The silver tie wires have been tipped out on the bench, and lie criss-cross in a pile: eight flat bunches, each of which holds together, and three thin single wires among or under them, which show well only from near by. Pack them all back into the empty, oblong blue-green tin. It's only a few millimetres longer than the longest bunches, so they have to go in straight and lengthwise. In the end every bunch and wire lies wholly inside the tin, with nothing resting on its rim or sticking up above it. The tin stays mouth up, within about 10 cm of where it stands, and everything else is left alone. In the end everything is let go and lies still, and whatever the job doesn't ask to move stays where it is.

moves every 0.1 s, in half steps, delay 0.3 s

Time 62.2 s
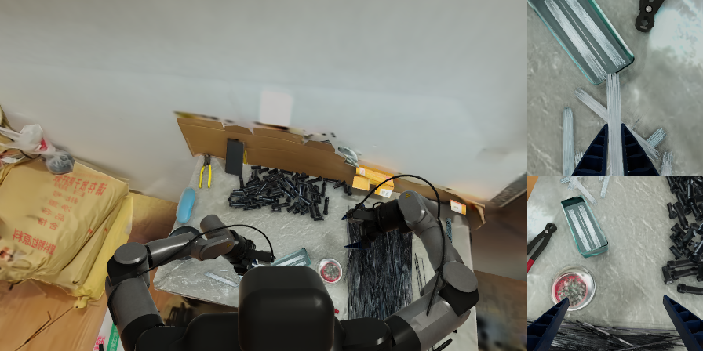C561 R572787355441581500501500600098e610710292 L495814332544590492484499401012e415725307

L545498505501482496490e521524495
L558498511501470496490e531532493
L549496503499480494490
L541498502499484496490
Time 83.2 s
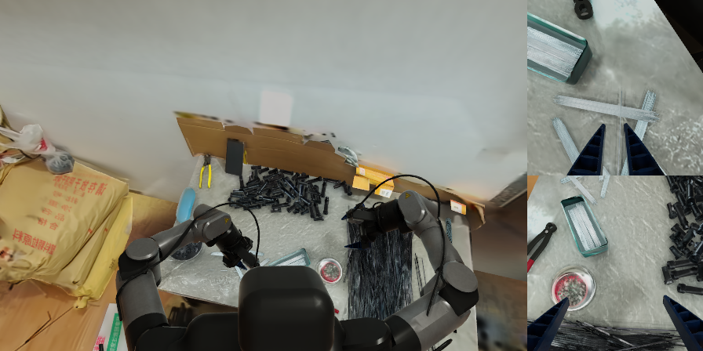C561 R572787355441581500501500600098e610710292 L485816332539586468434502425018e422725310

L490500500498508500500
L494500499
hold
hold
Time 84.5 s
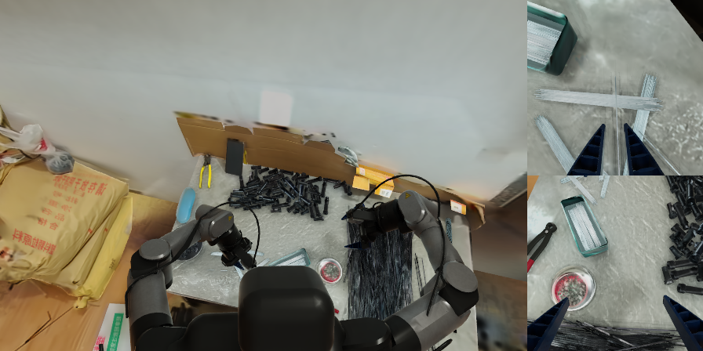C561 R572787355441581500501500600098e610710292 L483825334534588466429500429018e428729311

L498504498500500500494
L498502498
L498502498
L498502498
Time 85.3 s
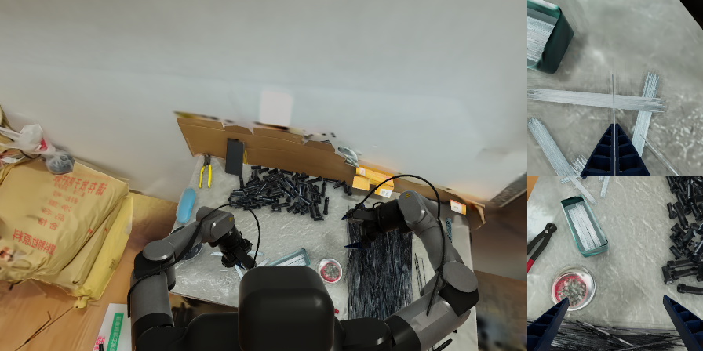C561 R572787355441581500501500600098e610710292 L483825333533588467430499428001e428729311

L540474498502486502500
L512490500
hold
hold
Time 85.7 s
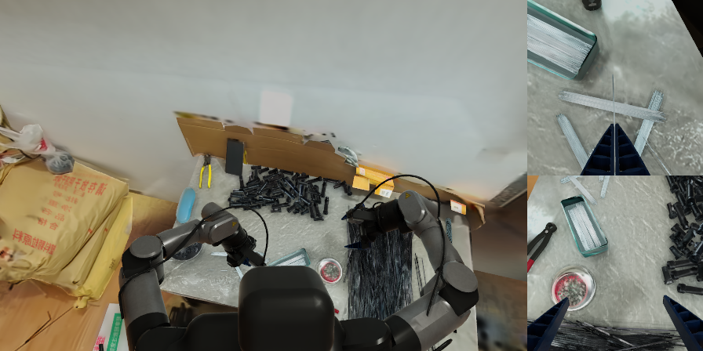C561 R572787355441581500501500600098e610710292 L490815334534590474439500421001e423724312

hold
L514500502500490500500
L529500502500478500500
L542500497500472498500
L546502495500470498500
L548504497500468498500
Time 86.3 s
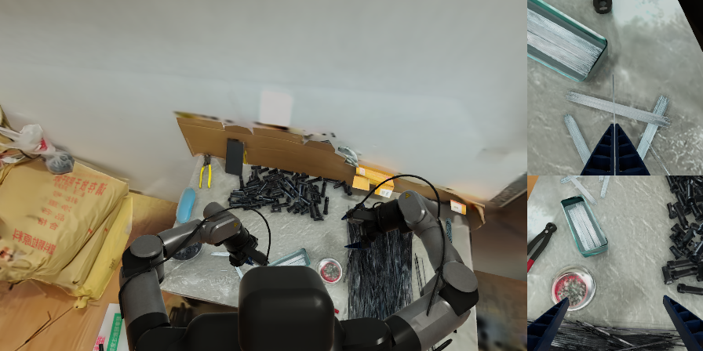C561 R572787355441581500501500600098e610710292 L491815335535591476444500417001e424724312

L550504496500466498500
L550504494500464498500
L552502494500466498500
L552502494500466498500
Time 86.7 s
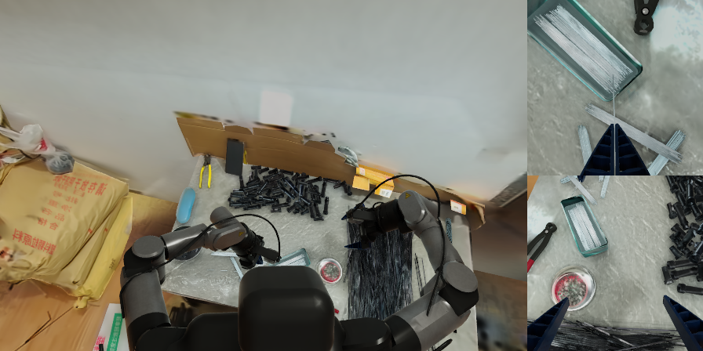C561 R572787355441581500501500600098e610710292 L500815336540591486467500406001e424725312

L552502496500466498500
L552502496500466498500
L552500496500466498500
L533500493500482498500e515520494
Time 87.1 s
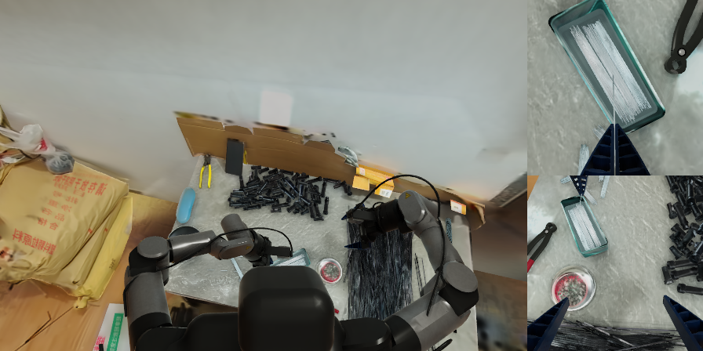C561 R572787355441581500501500600098e610710292 L509816336543590498494500400001e427727312

L527502494500484500500e515522492
L530500499500476500500
L538498494500480498500
L521498495500490498500
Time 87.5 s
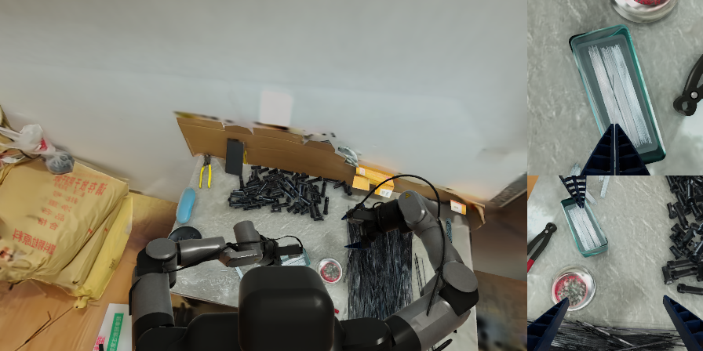C561 R572787355441581500501500600098e610710292 L517817337542590507515500401001e432729311

L517500495500490498500
L516500500500488498500
L519498495500490498500
L516498498500490500500
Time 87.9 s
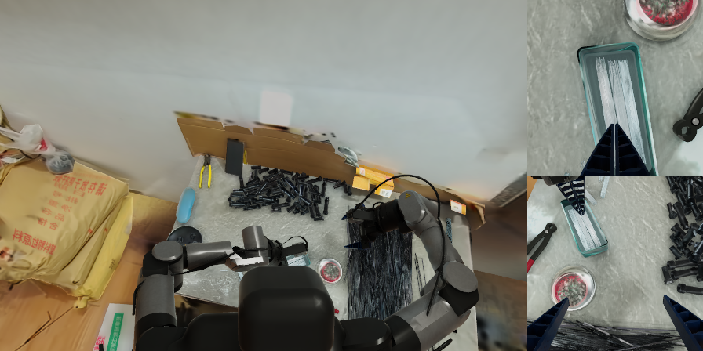C561 R572787355441581500501500600098e610710292 L522817337541590513529501404001e435732310

L517498495500492498500
L518498497500492498500
L514500498500490500500
L510500498500494500500
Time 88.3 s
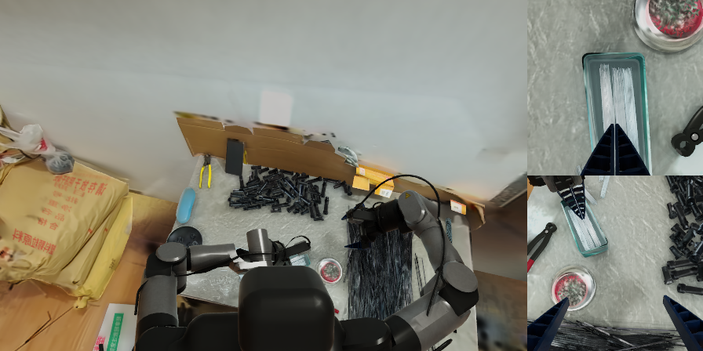C561 R572787355441581500501500600098e610710292 L525817337540590516536500407001e438734310

hold
hold
hold
hold
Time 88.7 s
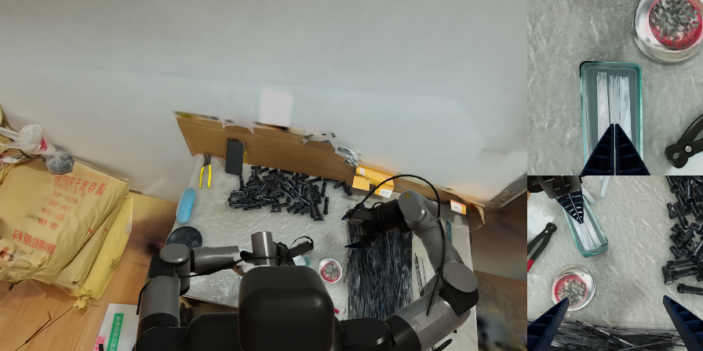C561 R572787355441581500501500600098e610710292 L527817336540590518540501408001e439735309

L498508500
L498516500
L498518500
L500514498
L500512498
L500512498
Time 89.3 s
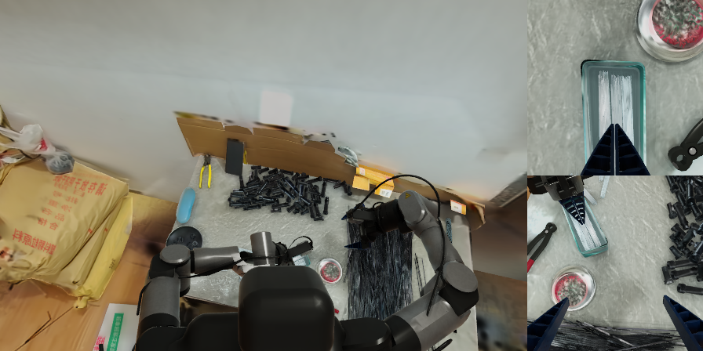C561 R572787355441581500501500600098e610710292 L527819337540590518540500408001e439735309

L498514498
L500514498
L500510498
L500504498500500500514
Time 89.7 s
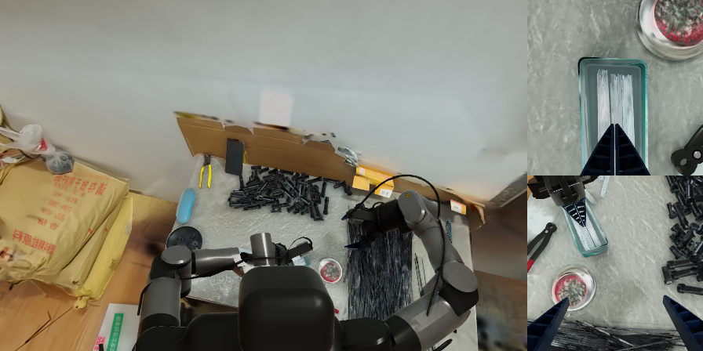C561 R572787355441581500501500600098e610710292 L526821337540590518540500408001e440736308

L500502498500500500508
hold
hold
hold
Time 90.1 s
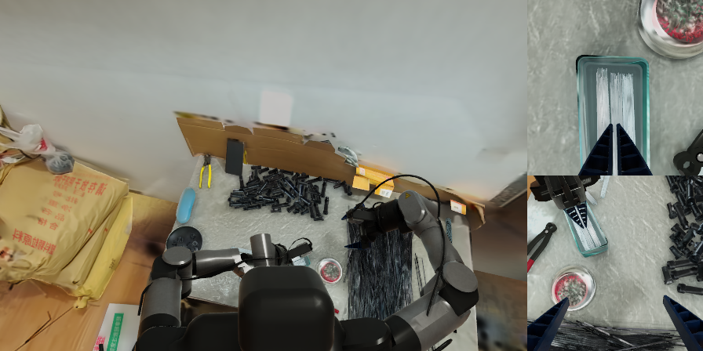C561 R572787355441581500501500600098e610710292 L526822337540590518540500408010e440737308

hold
hold
hold
hold
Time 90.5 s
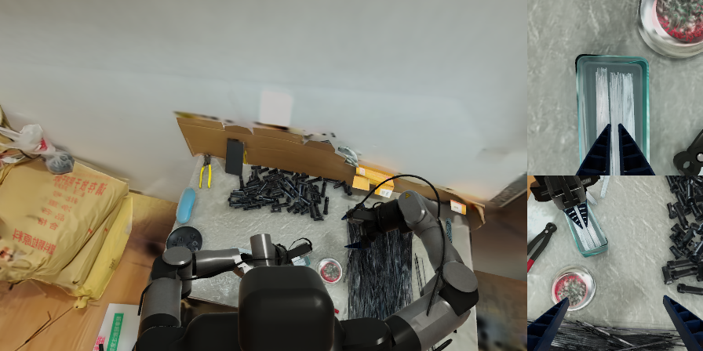C561 R572787355441581500501500600098e610710292 L526823336540590518540500408007e440737308

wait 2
L500480500
L498458500
L472458500500496500500
L445470496500490502500
L455488497498492502500
L458494492498492502509
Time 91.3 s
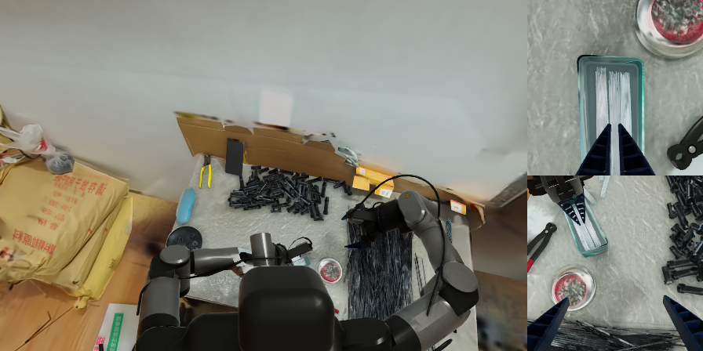C561 R572787355441581500501500600098e610710292 L525818336540590518541500409007e438735308

L442496491498488502509
L440500491498490502506
L442500491498490502507
L440498491498488502506e452506475
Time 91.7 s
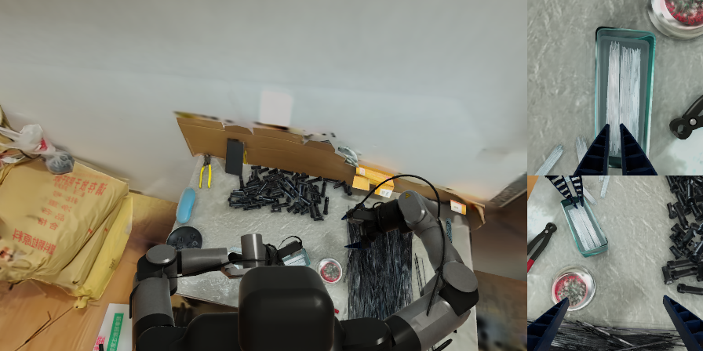C561 R572787355441581500501500600098e610710292 L513816334536591520548500412015e428734307

L440498491499488504500e456506475
L467498493498494502500
L475496496500496500506
L473496496500494500506
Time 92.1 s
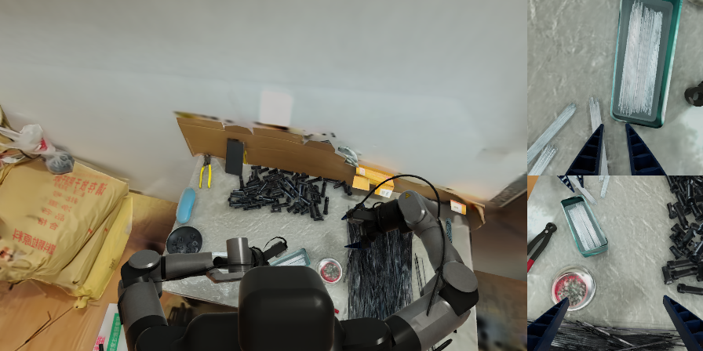C561 R572787355441581500501500600098e610710292 L501816332532592521555500417021e419734304

L469498497498494502500
L477498497
L482498499500496500500
L486498498
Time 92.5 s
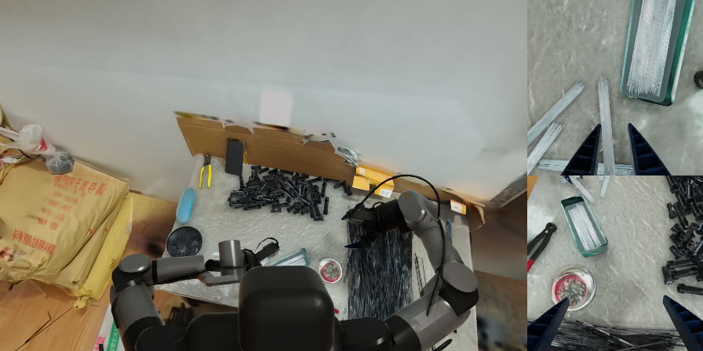C561 R572787355441581500501500600098e610710292 L496816331530593522558500418027e414734301

L488496498500498500500
L488496500
L488498500500496500500
L488498500
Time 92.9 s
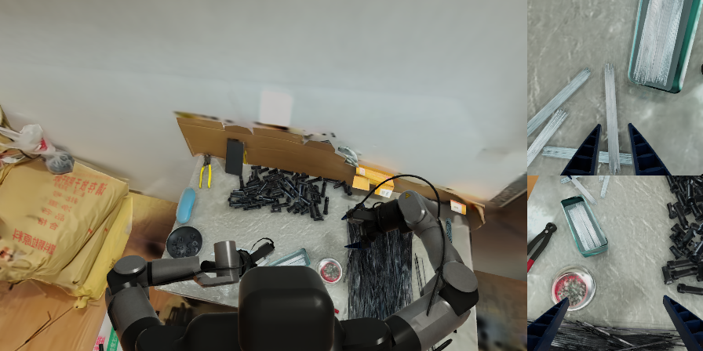C561 R572787355441581500501500600098e610710292 L493816331530593522559500420027e412733300

L494498499
L496496501
hold
hold
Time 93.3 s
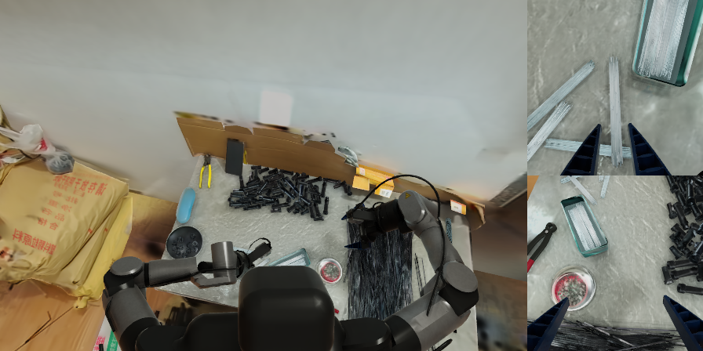C561 R572787355441581500501500600098e610710292 L490816331529593522561500421027e410733299

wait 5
L502520500
L504542497
L499550496
L497546496
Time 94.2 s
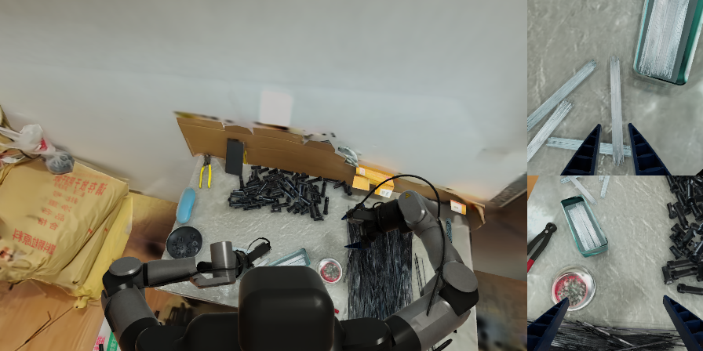C561 R572787355441581500501500600098e610710292 L490816331530593523561500421027e410733299

L496534501
L496528499
L496516501498500502474
L498508498498500502474
